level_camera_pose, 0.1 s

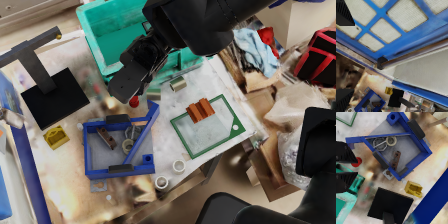R -91 860 385, -29 96 1, -79 -24 57, 17. L -174 492 -144, -45 82 36, 62 -1 79, 108. Camera 1032, 0 94 35, 100 0 0
R477715346471596501421476557017 L456623214455582536562499579108

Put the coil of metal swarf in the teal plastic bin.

R477717340480598499412483544016
